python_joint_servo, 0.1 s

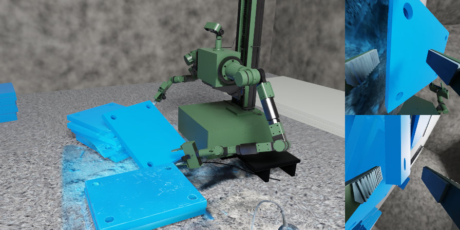R joints 68 -38 -90 -134 -118 -29 47, 336 -323 295, 70 62 -35, -7 55 83, 71. L joints 93 55 -40 -100 10 3 -120, 361 203 92, 62 -69 -38, 25 -28 92, 83. Camera 938 1742 965, -32 -88 -34, -94 34 0
right.servo_j([1.193, -0.662, -1.574, -2.344, -2.064, -0.507, 0.823])
right.gripper.move(0.071)
left.servo_j([1.629, 0.958, -0.689, -1.743, 0.169, 0.058, -2.093])
left.gripper.move(0.083)

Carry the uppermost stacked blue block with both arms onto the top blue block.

right.servo_j([1.207, -0.671, -1.588, -2.336, -2.069, -0.512, 0.817])
right.gripper.move(0.070)
